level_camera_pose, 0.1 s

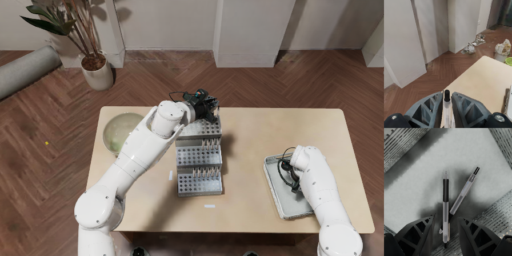R 440 1229 443, 17 98 5, 49 -13 86, 26. L 82 925 639, 63 48 61, 69 2 -73, 9. Camera 1300, 0 87 50, 100 0 0
R610807361517598505549487586026 L521731410563548561569502427009

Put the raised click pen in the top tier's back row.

R611813360516599504549488587019 L520734410563548561569502427000
